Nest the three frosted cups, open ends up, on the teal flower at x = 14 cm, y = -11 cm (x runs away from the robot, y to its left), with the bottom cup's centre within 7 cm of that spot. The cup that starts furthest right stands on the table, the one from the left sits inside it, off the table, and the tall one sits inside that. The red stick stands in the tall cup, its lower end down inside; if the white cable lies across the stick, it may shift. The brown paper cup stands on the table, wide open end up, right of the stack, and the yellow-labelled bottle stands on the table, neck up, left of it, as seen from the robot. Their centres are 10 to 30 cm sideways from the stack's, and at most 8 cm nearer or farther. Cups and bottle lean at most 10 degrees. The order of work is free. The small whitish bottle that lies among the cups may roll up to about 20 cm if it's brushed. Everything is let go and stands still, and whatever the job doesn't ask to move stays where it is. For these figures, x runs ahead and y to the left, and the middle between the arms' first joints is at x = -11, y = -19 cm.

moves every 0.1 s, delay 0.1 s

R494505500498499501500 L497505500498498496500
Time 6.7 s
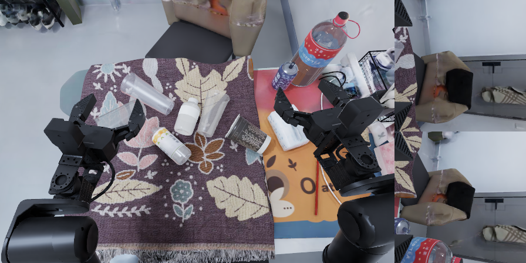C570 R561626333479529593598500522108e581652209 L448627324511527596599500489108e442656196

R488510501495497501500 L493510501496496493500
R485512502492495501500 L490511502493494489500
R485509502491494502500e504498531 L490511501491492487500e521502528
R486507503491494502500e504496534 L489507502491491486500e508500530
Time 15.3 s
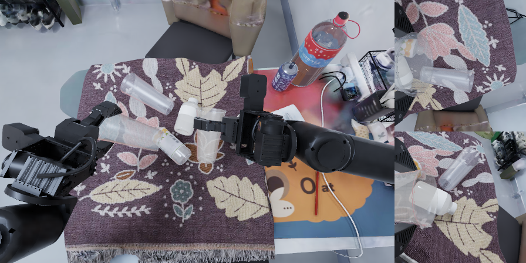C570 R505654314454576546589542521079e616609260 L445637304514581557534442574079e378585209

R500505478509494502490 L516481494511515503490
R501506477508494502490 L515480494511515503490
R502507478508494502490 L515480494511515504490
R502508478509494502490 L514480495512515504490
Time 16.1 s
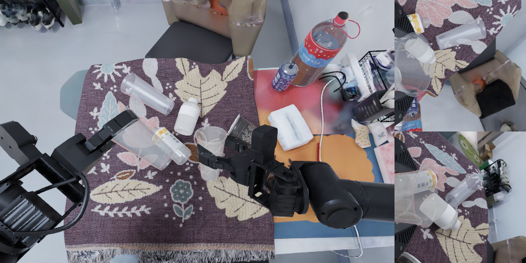C570 R505656298440557556580537547079e627611245 L459621299535561570564429529079e379571188

R495506477508494502490 L517487488511514504490e506484484
R493506478508494502490e504509482 L516488488512513504490
R491505479508494502490e501511484 L517490486512513503490
R491505480508494502490 L517493484512513504490
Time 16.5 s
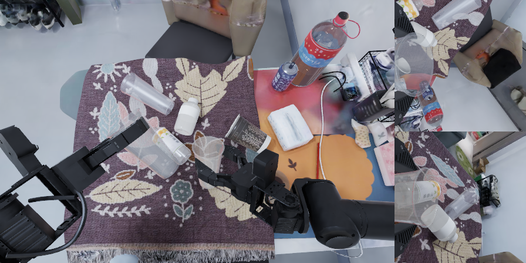C570 R503657290433547558574532559079e629613239 L466614295547550573571430502079e381566182

R488504482508494502490 L517494483512513504490
R487504483508494502490 L518495483512512503490
R486502484509494502490 L517496482512512504490
R485503485509494502490 L517497481512512504490
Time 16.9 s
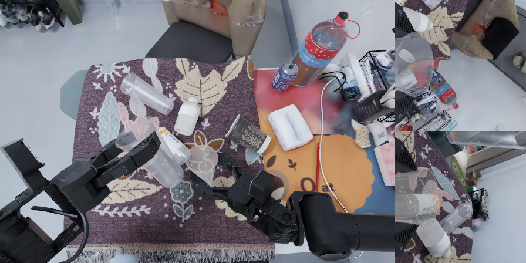C570 R498657283427536558567526569079e628617236 L474611289558539571574437474079e383563178

R484502486508494502490 L516498482512511504490
R484502487509494502490 L517498482512511504490
R484501487509494503490 L515498483513511504490
R484502487509494502490 L513499484513511504490
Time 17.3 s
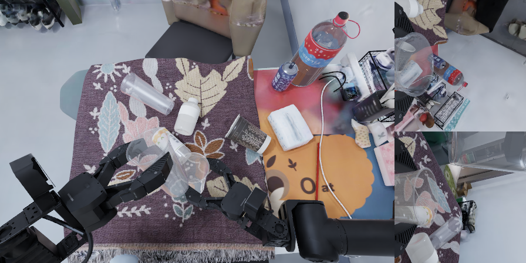C570 R492657278421525555560518578079e626621235 L481608281568529567571451450079e384563176

R486502489509494502490 L511501488512510505490
R487502491509494502490 L509501491513509506490
R490503493509494502490 L507500492513510506490
R492502494509494502490 L505501493513510507490
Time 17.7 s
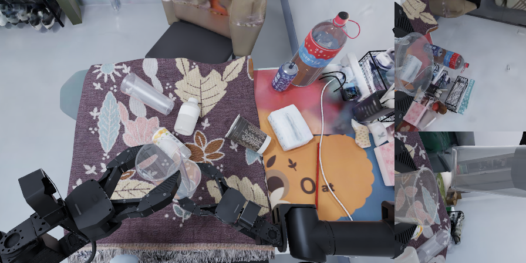C570 R486657274415515551552508585079e623625234 L486608276576523561565469431079e383566178

R494503495508495501490e496507495 L504500496514509508490
R494503495506496501490e495507495 L504500496514509508490
R495503497503499501490 L504500496511508506490
R494503497 L504500497509506505490
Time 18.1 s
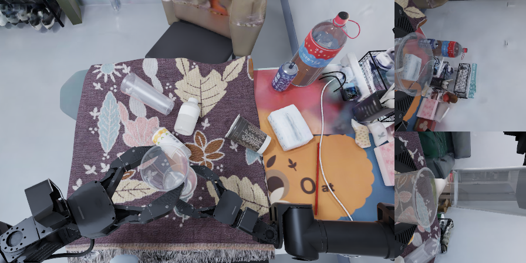C570 R484657272412508546547501588079e621628233 L488608273581520554557490418079e382568180

R494503496 L504501497505503503490
R496506496 L503503497
R498505498 L502502498
R499502499 L501501498
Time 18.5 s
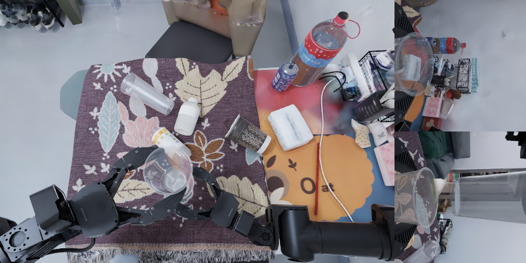C570 R482658271412507547547500588079e619629233 L490608272583520553554498416079e381569181

hold
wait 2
R500503500
R500506500
R500508500
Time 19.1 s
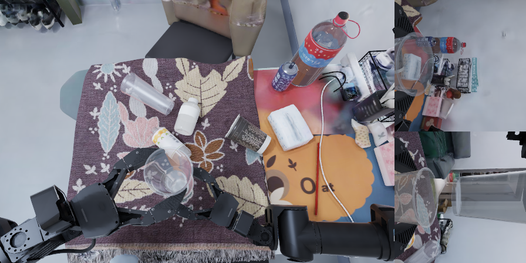C570 R482659271412507547547500588079e619630233 L490609272583520552554498416079e381569181

R499508499
R500508499
R500508499
R500508499
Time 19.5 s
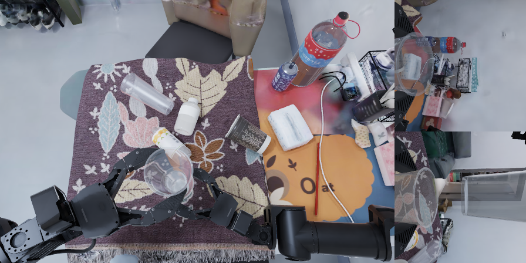C570 R482662271412507547547500588079e618631232 L490609272583520552554497416079e381569181

R499508499
R500500500
R500500500500500500490
hold
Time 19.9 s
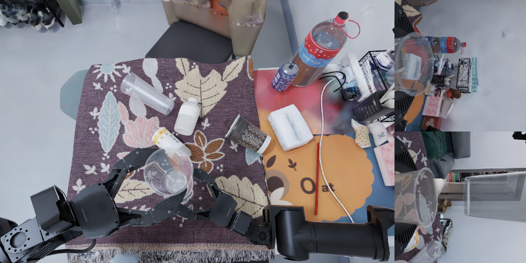C570 R481662271412507547547500588079e617631232 L490609272583520552554497416079e381569181

hold
R500500500500500500530
R500500500500500500530
R500500500500500500525
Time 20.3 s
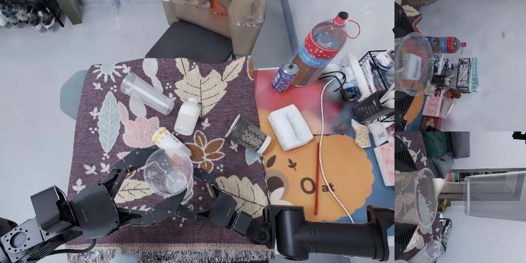C570 R481663271412506547547500588089e617632232 L490609272583520552554497416079e381569181

R500500500500500500512
hold
hold
hold
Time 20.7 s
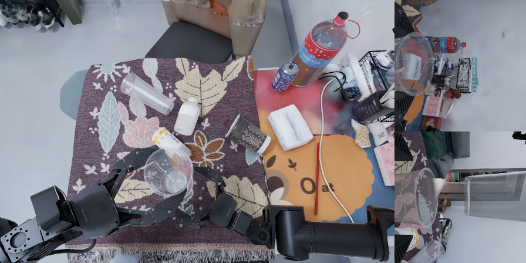C570 R481663271412506547547500588108e618631232 L490609272583520552554497416079e381569181

R507495497 L500509500
R513490493 L501518500
R520485489 L500526501
R524482485 L499529501
R527481484 L499530502
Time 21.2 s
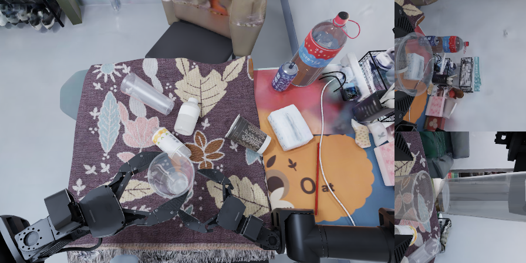C570 R487658268412506547547500588108e623626231 L490616272583520552553498415079e379573185

R526481485 L499530501
R521485488 L499530501
R515489491 L499530501
R508494495 L499530501
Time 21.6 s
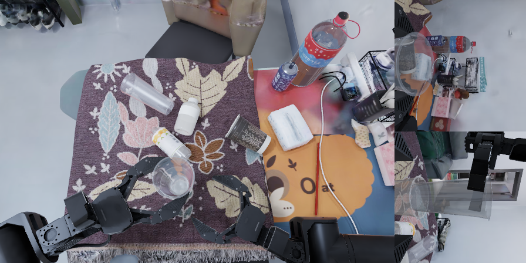C570 R497651263412506547547500588108e631618228 L490627272583520552553498416079e378579192

R502498498 L499530501
L499526501
L499523500
L499519500
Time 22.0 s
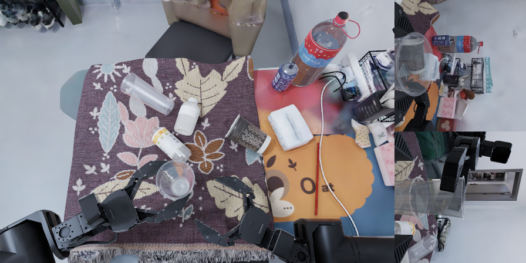C570 R498650262412506547547500588108e632616227 L490638272583520552554498416079e377585197

L499517501
L499513501
L499511501
L499510501
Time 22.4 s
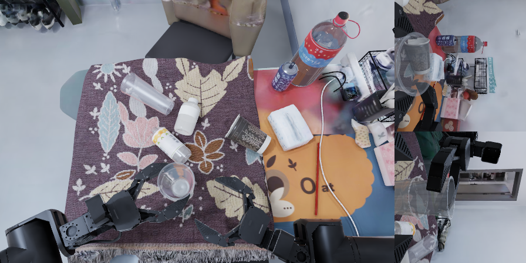C570 R498650262412506547547500588108e632616227 L490643272583520552554497416079e378589200

L499509501
L500508501
L500508501
L500508500
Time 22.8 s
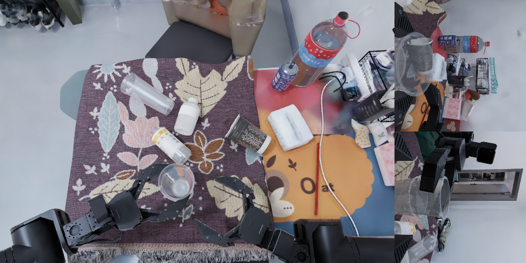C570 R498650262412506547547500588108e632616227 L490647272583520552554497416079e378591202

L499509500
L499505501500500500530
L499502501500500501530
L500500501500500501525
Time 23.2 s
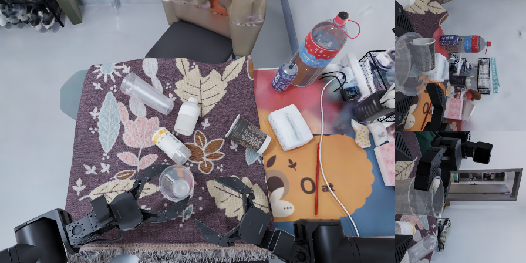C570 R498650262412506547547500588108e632616227 L490649272583520552554497416090e378592203

L500500501501500500511
L500499502
L500500502
hold
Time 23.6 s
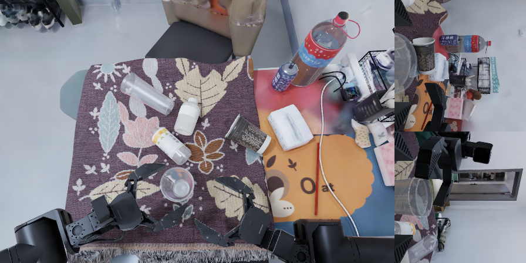C570 R498650262412506547547500588108e632616227 L490649272583520552553498415108e378592203

hold
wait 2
R504505506499500498500 L493494498
R508511511498500496500 L487489495
R510514515497500492500 L478485497
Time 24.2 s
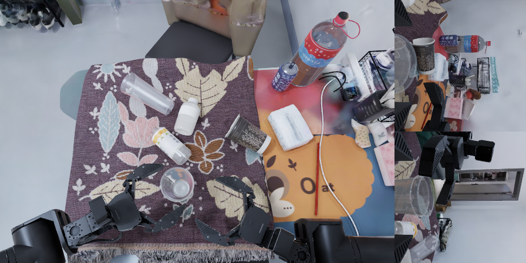C570 R499652263412508547547501588108e633615227 L488648271583520552553498415108e378590201

R510516515495500490500 L473482500
R510513514495500491500 L470486511497496500500
R509513514496501491500 L471491518494493500500
R509514514496501490500 L474497523491491500500
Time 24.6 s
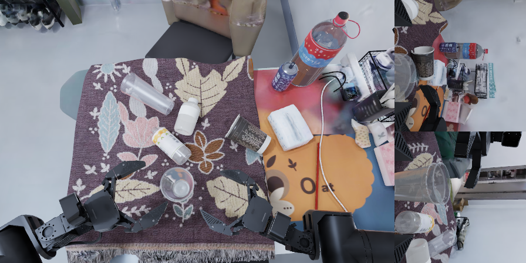C570 R503659268414523546547502588108e635610229 L477642273581521554557494418108e378581194

R509513514496500491500 L477501526489489500500
R509512515496500491500 L481502528488488499500
R510512516496500490500 L482503529488488499500
R510509517496500491500 L484504529489489500500
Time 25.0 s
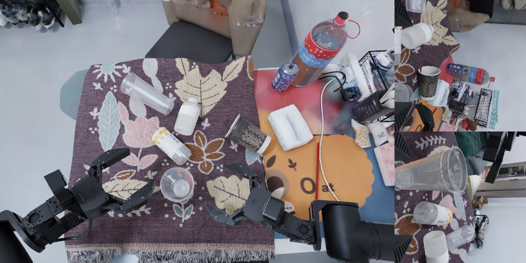C570 R506666273419539544548502588108e636606230 L467643284571531563570480431108e378577191

R511507519496500491500 L485505530489488500500
R511504520496500491500 L487506531488488499500
R511501521496500491500 L488507531488489499500
R512498521496500491500 L489507533489489500500
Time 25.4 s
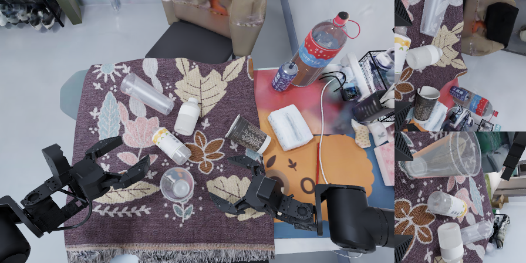C570 R511670279425553540548502588108e637603233 L460647297560543568580467450108e378578193

R512495522497500491500 L489508533489488500500
R511492523497500491500 L491509533489488499500
R510489522496500491500 L491510533488488499500
R509487523497500491500 L492510534488488500500
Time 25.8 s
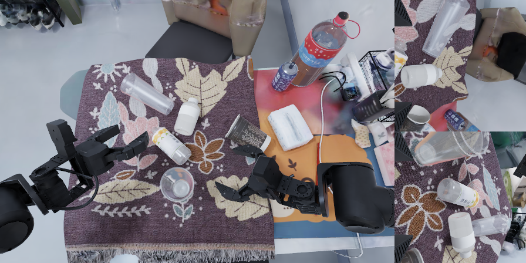C570 R516670286434566535549503587108e636600238 L456652310548555569587459473108e377584201

R510487524497500491500 L491508535489488500500
R510489524497501491500 L491508535489488499500
R511489525497501491500 L490508535489488499500
R511490524496500491500 L490507535488488499500
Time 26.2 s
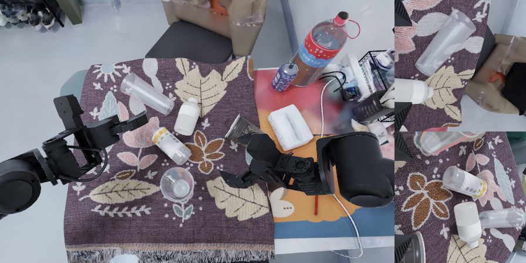C570 R520667292444577530549502587108e632598246 L452657323536567565589455497108e379591213

R511490525497500491500e485502523 L489507536488488499500
R511491524497501491500e483503523 L489506537489487500500e514520533
R510492522496501492500 L489506536488487500500e517521533
R511493523496500491500 L491507532488487498500
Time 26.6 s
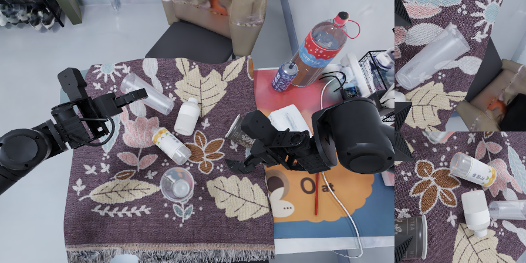C570 R525665300455586524549502587108e626599255 L448660337525578557587456522108e384597227

R512493523496501491500 L489507530488487499500
R511495521495501491500 L491506526488487499500
R511497519495501491500 L493504523488487499500
R509498517495500491500 L493504518488487499500
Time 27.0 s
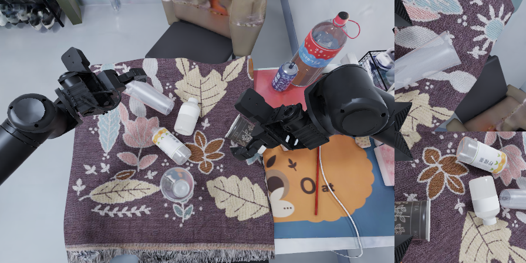C570 R530664307468593518550501587108e618596265 L445664347517588545580461545108e391602240

R508499514495500491500e480479522 L494504515488487499500
R506500512495501491500e479475521 L495505512488487499500
R507500511495501490500 L497505510488487499500
R506501509495500490500 L497505508488487499500
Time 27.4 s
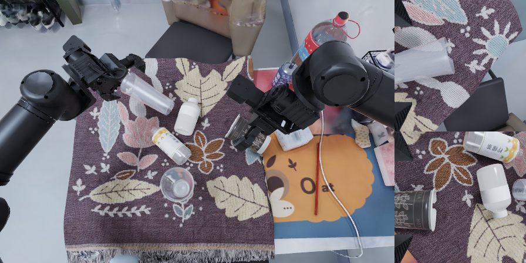C570 R533665312480597510551501586108e609590273 L443665352512594531569470566108e400603250

R504501507495500490500 L497505507487487499500
R503502506496500492500e479478513 L497506506489489500500
R503503506497500494500e484477510 L497506506492492500500
R505501506499501496500 L497505503496495500500
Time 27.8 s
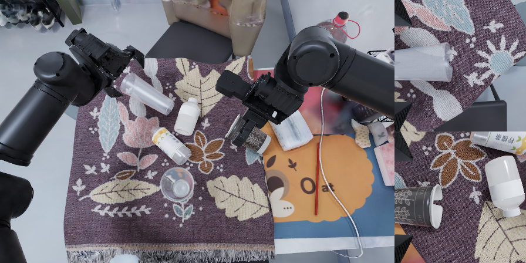C570 R534666314492600503550501586108e600584279 L443667355509598517557481580108e408603258

R502502504 L498505502
R501504502 L499507502
R500503501e500486500 L499506501e501495503
Re500485500 L499504499e499494502
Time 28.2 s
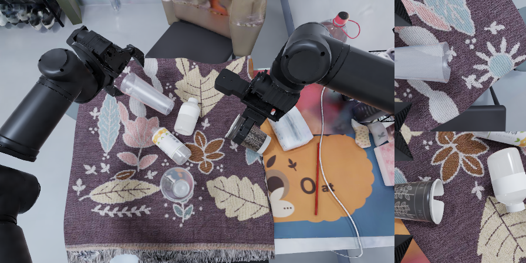C570 R535668315494600502551501586108e598581280 L443669356509598515554482582108e410603260

R504498503 L497501500
R501499501
hold
hold
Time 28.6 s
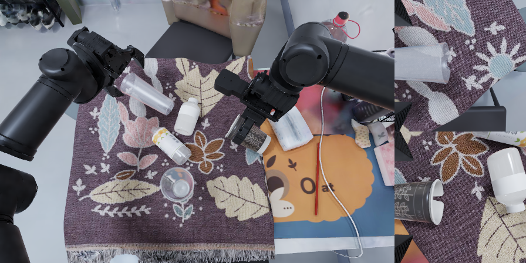C570 R535668315495600503551501586108e598578280 L442669356509598515554483582108e410602261

hold
hold
hold
hold
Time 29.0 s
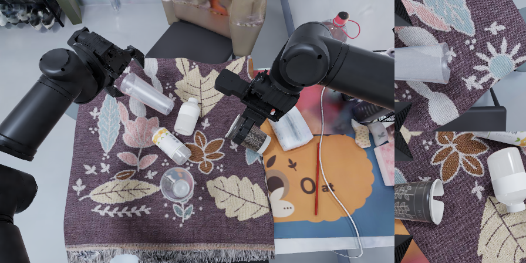C570 R535668315495600502551501586108e598579280 L442670356509599515554483582108e410602261

hold
R501509502 L498509501
R502518505501501500500 L497518503500499500500
R502528503 L496529504
R501533501e496508501 L497534505
R501534498e494508502 L496534505
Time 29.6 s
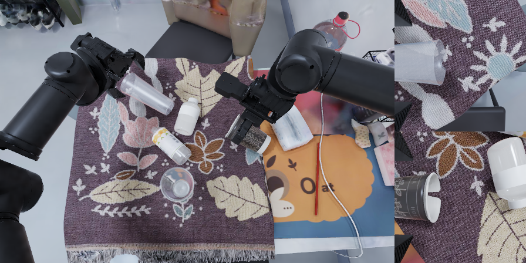C570 R535675317494600504552500585108e598582280 L441677358509598516553482583108e413603262

R502531499 L496533505
R501523499 L497524503
R500517498 L497517500
R500508500499501499463 L499508500499500500460
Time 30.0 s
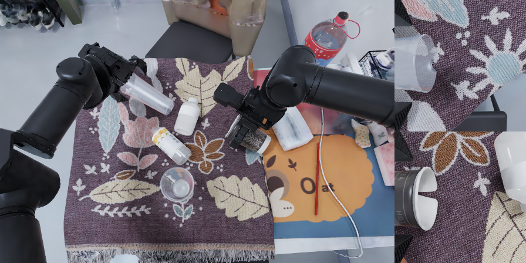C570 R535686317494600504552500585108e596585281 L440687360509598515553482583108e419606264

R500503499499500499463 L500505499499500500460
R500501500500500500467 L501502499499500500461
R501501500500500500482 L501501499500500500477
R501501500500500500487 L501501499500500500486
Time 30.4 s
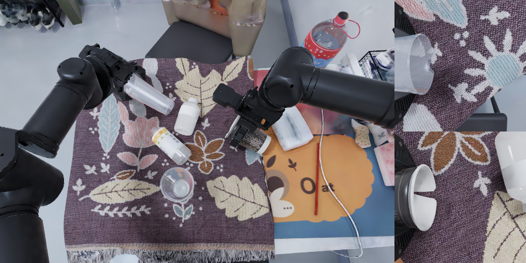C570 R535687317495600503552500585085e596585281 L440688360509599515553483583079e420606265

R501501500500500500487 L501501499500500500486
R501501500500500500487 L500501499500500500486
R501485500 L500485498
R501470499 L499470498
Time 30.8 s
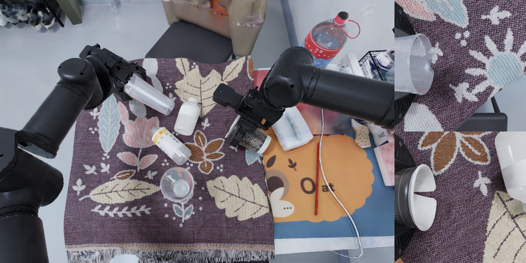C570 R536686316495600502552501585085e596585281 L440688360509599514553483583079e419606265

R499452503 L500452501
R499444503 L500443501
R499463505 L501462502
R499486505e500487500 L502485503
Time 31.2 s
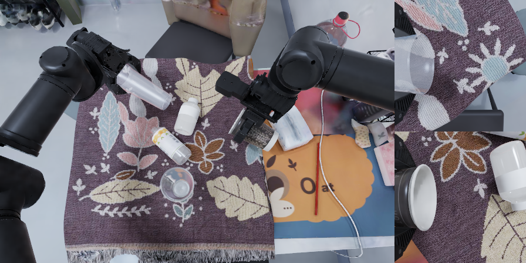C570 R536670316495600502552501585085e598577280 L439672359509599514553484583079e413602263

Re500494500
hold
hold
hold
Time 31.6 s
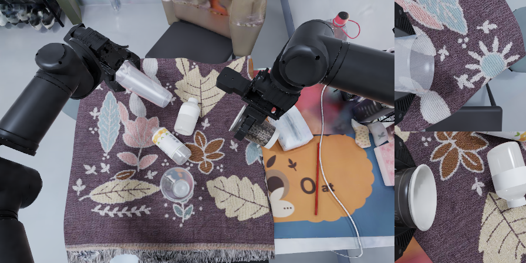C570 R536668317495600503552500585085e598575280 L439670359509599515553483583079e412601262

hold
R498495499501500502490 L502491497502502500490
R498492498502500504490 L503483494505505500490
R498490498504500506490 L506479488508508500490
R497491496505500507490 L510479483510510499490
R497494494505499508490e524498486 L513480480511511499490
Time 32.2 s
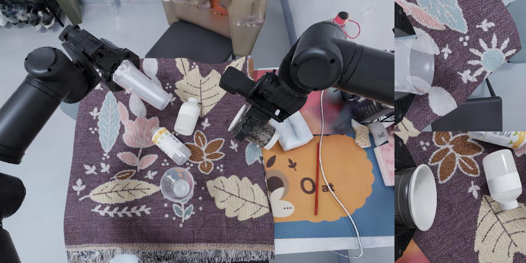C570 R535665316488599506552501585085e603574278 L441663356510597522559476577079e405600257

R497498491504499508490e524500485 L513480479511511499490
R498499491504500507490 L514481477511511499490
R496499491504500508490 L513482477511510500490
R496501490504500508490 L513483477511510500490
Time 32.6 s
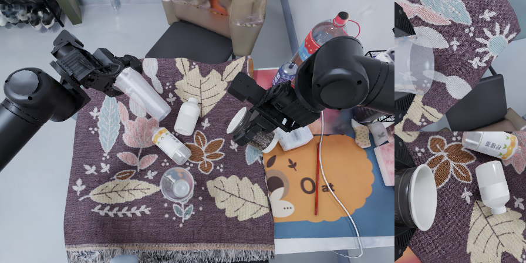C570 R533664313477596513551501586085e613575272 L445655347516592536570464562079e394599245

R496502489504499508490 L514483477511511499490
R496502489504499508490 L513482477510511499490
R496502489504500508490 L513481477510511500490
R496502489504500508490 L513480478511511500490
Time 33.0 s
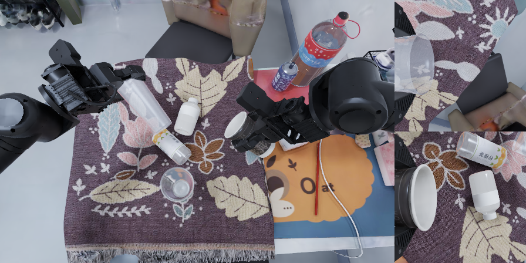C570 R531664309466592519550501586085e621579265 L451647339522585547577455545079e386596234

R495502488504500508490 L513481478511511500490
R496501489504500508490 L512481479511510500490
R496501488503499508490 L513480479511510499490
R497501488503499508490 L513479479510511499490
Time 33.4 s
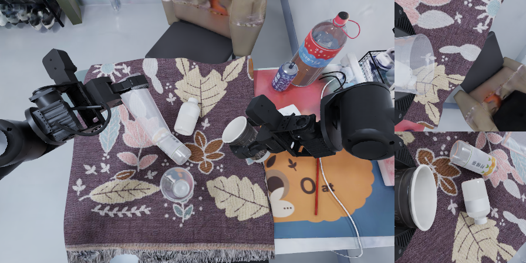C570 R529663306455586525550501587085e628582257 L456639331531577556582449525079e382592224

R497502488503500508490 L512479480510511500490
R497502488503500508490 L512478482511510500490
R497501488503499508490 L512478481511510500490
R497501488504500508490 L512478481511510500490
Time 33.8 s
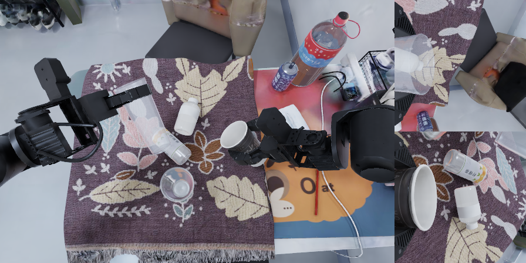C570 R527662302445578529548502587085e634584249 L461630323540567562584446504079e379587215

R497501488504500508490 L512478482511510500490
R497501486503500507490 L513479480510510500490
R498500487503500507490 L513479480510510500490
R497500488503499508490 L513480479511511500490
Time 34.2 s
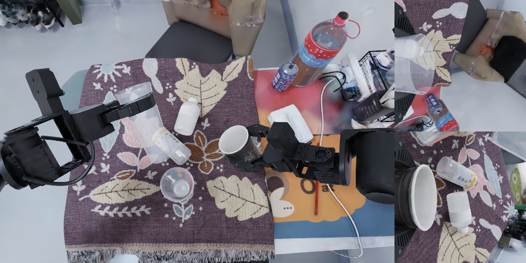C570 R525661298436569534548501588085e638585241 L466621315550557565583447483079e377583206

R498501488503499508490 L513481478511511499490
R498501488503500508490 L513484477511510499490
R498501487502500508490 L513486476511509500490
R498501487502500507490 L514489474510510500490
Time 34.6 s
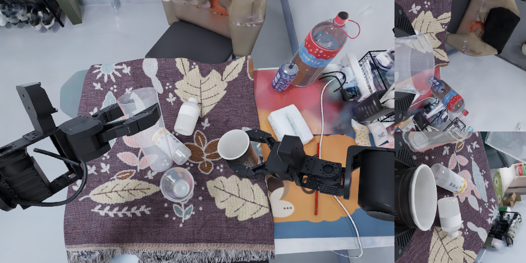C570 R523660295428558537547502588085e640586235 L472613307560545566578451462079e377578198

R498501488503500507490 L514489474510510500490
R498501488504500508490 L513491474510510499490e504484482
R500503488503500508490 L514492472510510499490e504484483
R500504488502500507490 L514497471509510500490
